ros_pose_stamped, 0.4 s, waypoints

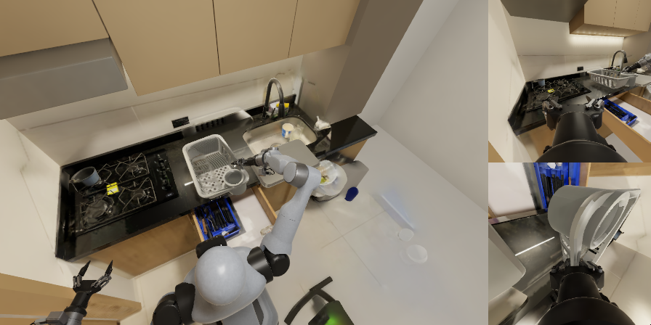R 610 -291 122, 59 58 -56, -6 72 69, 23. L 298 439 235, 89 -38 -26, -40 -92 -3, 90. Camera -142 -11 1185, 55 -26 -80, -42 -91 0
right_pose: {position: {x: 0.6096, y: -0.2911, z: 0.1215}, orientation: {x: 0.091, y: 0.877, z: 0.363, w: 0.301}}
right_gripper: {position: 0.0226}
left_pose: {position: {x: 0.2980, y: 0.4387, z: 0.2348}, orientation: {x: 0.776, y: -0.172, z: 0.597, w: 0.111}}
left_gripper: {position: 0.0898}

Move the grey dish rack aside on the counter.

right_pose: {position: {x: 0.6239, y: -0.2881, z: 0.1209}, orientation: {x: -0.042, y: 0.880, z: 0.406, w: 0.245}}
right_gripper: {position: 0.0000}
